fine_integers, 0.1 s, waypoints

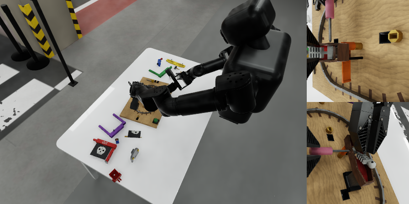R 468 -25 66, 64 49 -59, 15 -83 -53, 12. L 550 -20 88, 14 -68 -72, 98 17 2, 15. Camera 49 745 1082, 31 -55 -78, -87 -50 0
46779,-2486,6638,-23856,709,-9298,1170,54956,-1985,8758,15995,18865,-6139,1479

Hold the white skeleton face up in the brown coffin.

47188,-2389,6574,-23830,743,-9254,0,55008,-1990,8785,16095,18802,-6086,0
